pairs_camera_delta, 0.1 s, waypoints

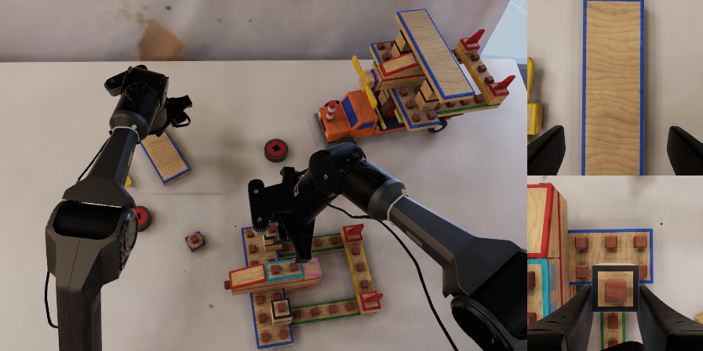R 26 96 787, -33 49 81, -13 -87 48, 31. L -227 -96 928, -18 20 96, 85 -46 25, 75. Camera 845, 0 -48 -88

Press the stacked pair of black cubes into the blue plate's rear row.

R: position x=-3 y=+6 z=+0 rotation rx=-0.4 ry=-1.3 rz=-1.1 grip=-30 | L: position x=-10 y=+7 z=+31 rotation rx=-0.2 ry=-0.5 rz=-0.1 grip=+3
